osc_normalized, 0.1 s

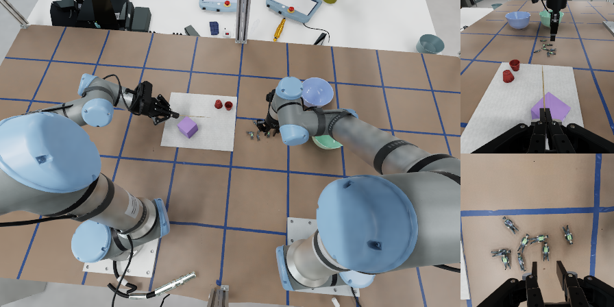R 465 -158 46, 0 0 -100, 0 -100 0, 31. L 478 239 112, 9 -76 -64, -99 -12 1, 2. Camera 60 -9 883, 33 2 -94, 8 -100 1

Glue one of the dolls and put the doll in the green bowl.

[0.000, 0.000, 0.000, 0.000, 0.000, 0.000, 0.31, 0.014, -0.027, 0.017, 0.034, 0.004, 0.029, 1.00]
